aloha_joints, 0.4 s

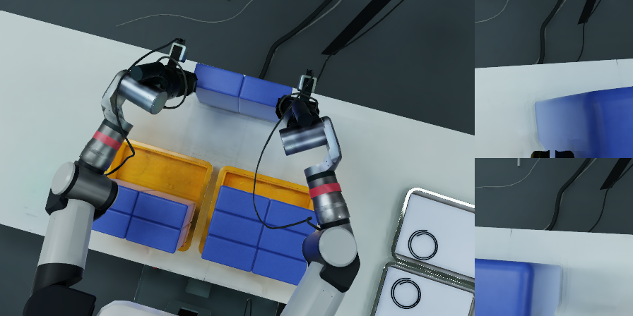R joints -91 -41 64 -48 -70 50 -59, 620 -160 211, 49 13 -86, 7 -99 -11, 0. L joints -79 33 -25 -44 53 58 80, 620 166 197, 48 -25 -84, -12 -97 21, 0. Camera 338 -70 1269, 8 3 -100, 26 -97 -1
[-1.371, 0.584, -0.440, -0.760, 0.920, 1.008, 1.399, 0.00, -1.583, -0.712, 1.113, -0.841, -1.226, 0.874, -1.035, 0.00]

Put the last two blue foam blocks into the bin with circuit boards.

[-1.381, 0.565, -0.449, -0.796, 0.885, 1.032, 1.340, 0.00, -1.604, -0.692, 1.123, -0.861, -1.197, 0.899, -0.979, 0.00]
